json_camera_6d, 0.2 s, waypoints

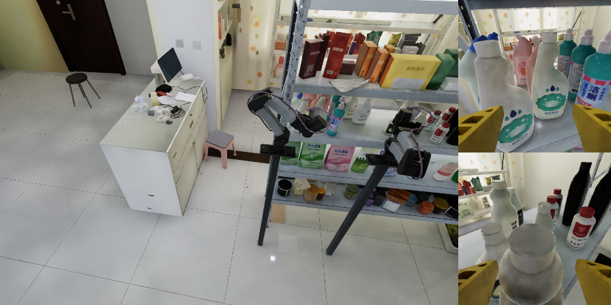R 1059 -185 1459, 77 -28 57, 62 52 -59, 80. L 488 -209 1457, 39 -57 72, 92 29 -27, 72. Camera 1031, 0 -72 -69
{"right": {"position": [1.059, -0.185, 1.459], "rotation": [0.132, -0.809, -0.573, 0.619, 0.519, -0.590], "gripper": 0.080}, "left": {"position": [0.488, -0.209, 1.457], "rotation": [0.055, -0.771, -0.635, 0.920, 0.287, -0.268], "gripper": 0.072}}

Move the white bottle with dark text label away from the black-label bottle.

{"right": {"position": [1.056, -0.185, 1.461], "rotation": [0.145, -0.803, -0.578, 0.634, 0.524, -0.569], "gripper": 0.081}, "left": {"position": [0.488, -0.209, 1.457], "rotation": [0.054, -0.770, -0.635, 0.920, 0.285, -0.268], "gripper": 0.073}}
